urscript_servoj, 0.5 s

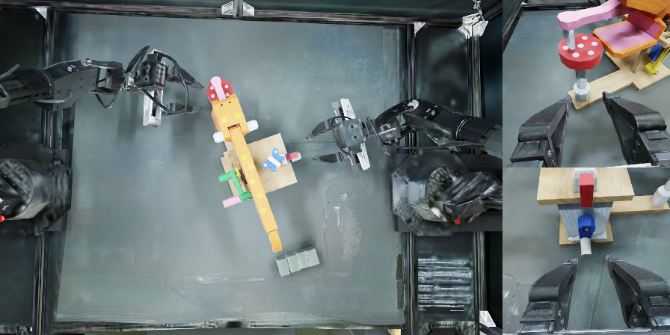R joints -48 -5 61 -95 -47 45, 96 -169 77, -25 76 -61, 95 31 0, 35. L joints 48 12 44 -108 48 142, 201 82 84, -7 -90 -42, -100 6 3, 40. Camera 10 10 846, 5 -6 -100, 1 -100 6
servoj([-0.8415, -0.0957, 1.0606, -1.6544, -0.8221, 0.7818]) # right
rq_move(114) # right
servoj([0.8401, 0.2124, 0.7619, -1.8896, 0.8356, 2.4866]) # left
rq_move(93) # left

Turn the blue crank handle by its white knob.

servoj([-0.8184, -0.0472, 1.0646, -1.6192, -0.8182, 0.7466]) # right
rq_move(111) # right
servoj([0.8397, 0.2501, 0.7222, -1.8844, 0.8381, 2.5479]) # left
rq_move(94) # left
